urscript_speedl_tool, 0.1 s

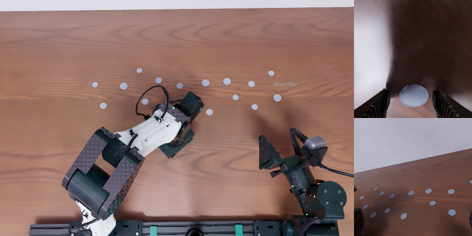R 225 719 203, -32 7 94, 90 34 28, 96. L -38 893 227, -1 100 1, 75 0 66, 33. Camera 906, -4 94 33, 100 4 0

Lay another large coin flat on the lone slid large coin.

speedl(in_tool([0.000, 0.000, 0.000, 0.00, 0.00, 0.00]), a=5) # right
rq_move(0) # right
speedl(in_tool([0.032, 0.087, -0.114, -0.42, 0.13, -0.03]), a=5) # left
rq_move(165) # left
